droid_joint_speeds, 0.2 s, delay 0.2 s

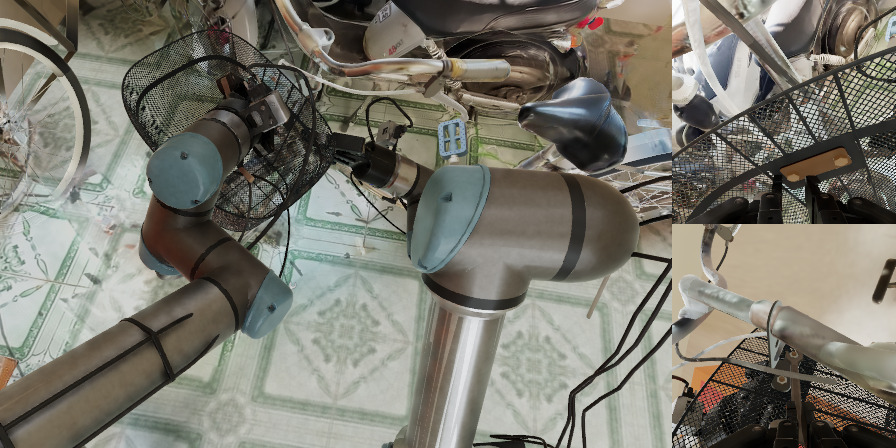R joints 82 -51 117 -155 30 -198, 573 -18 634, 12 86 50, 38 43 -82, 8. L joints 46 -89 118 -172 -65 -141, 603 58 687, 81 -20 -56, -59 -41 -70, 22. Camera 57 -24 1304, 45 -4 -89, -6 -100 2

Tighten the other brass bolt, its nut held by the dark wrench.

[-0.04, 0.07, 0.02, -0.15, 0.00, 0.07, 1.00, -0.01, -0.07, 0.04, 0.04, 0.01, -0.01, 0.75]
